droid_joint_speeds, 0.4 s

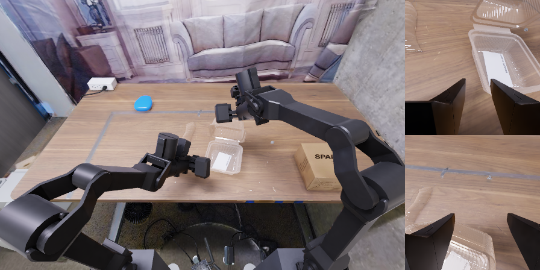R joints 22 101 81 -26 10 11, 463 -96 179, 70 9 -71, 12 -99 -1, 60. L joints -23 90 33 20 15 -11, 340 55 69, 61 -54 -58, -46 -83 30, 27. Camera -64 31 633, 68 0 -73, -1 -100 -1

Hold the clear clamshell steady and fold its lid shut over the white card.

[0.22, -0.44, -0.59, 0.14, 0.04, 0.03, 0.30, 0.21, 0.28, -0.44, 1.15, 0.34, 0.55, 1.00]
